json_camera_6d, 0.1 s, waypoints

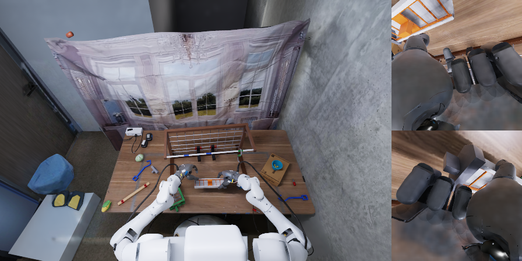R 165 364 1280, -29 79 54, -1 56 -83, 61, tips -58 -134 232, -57 -213 233, -17 -147 130, 6 -146 128, 25 -145 122. L 9 301 1258, 37 64 68, -15 -68 72, 34, tips -80 144 219, -80 187 219, -37 148 124, -17 150 124, 3 154 118. Camera 1346, -3 -63 -77
{"right": {"position": [0.165, 0.364, 1.280], "rotation": [0.957, 0.246, 0.152, -0.013, 0.561, -0.828], "gripper": 0.061, "thumb": [-0.058, -0.134, 0.232], "index": [-0.057, -0.213, 0.233], "middle": [-0.017, -0.147, 0.130], "ring": [0.006, -0.146, 0.128], "little": [0.025, -0.145, 0.122]}, "left": {"position": [0.009, 0.301, 1.258], "rotation": [-0.919, 0.363, 0.156, -0.146, -0.680, 0.718], "gripper": 0.034, "thumb": [-0.080, 0.144, 0.219], "index": [-0.080, 0.187, 0.219], "middle": [-0.037, 0.148, 0.124], "ring": [-0.017, 0.150, 0.124], "little": [0.003, 0.154, 0.118]}}

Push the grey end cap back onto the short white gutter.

{"right": {"position": [0.172, 0.364, 1.277], "rotation": [0.956, 0.256, 0.146, -0.028, 0.571, -0.821], "gripper": 0.019, "thumb": [-0.058, -0.134, 0.232], "index": [-0.057, -0.212, 0.233], "middle": [-0.017, -0.147, 0.130], "ring": [0.006, -0.146, 0.128], "little": [0.025, -0.145, 0.122]}, "left": {"position": [-0.037, 0.298, 1.272], "rotation": [-0.898, 0.419, 0.135, -0.215, -0.685, 0.696], "gripper": 0.040, "thumb": [-0.081, 0.142, 0.219], "index": [-0.081, 0.189, 0.220], "middle": [-0.037, 0.148, 0.124], "ring": [-0.017, 0.150, 0.124], "little": [0.003, 0.154, 0.118]}}
